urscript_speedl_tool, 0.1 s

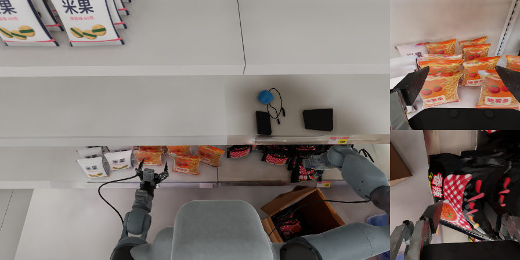R 577 1249 402, -2 99 15, -5 -15 99, 63. L -187 1092 393, 12 30 95, 99 3 -14, 101. Camera 1323, -1 89 45, 100 1 0

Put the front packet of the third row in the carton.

speedl(in_tool([-0.002, -0.023, 0.031, 0.22, 0.05, 0.02]), a=5) # right
rq_move(97) # right
speedl(in_tool([0.000, 0.000, 0.000, 0.00, 0.00, 0.00]), a=5) # left
rq_move(0) # left
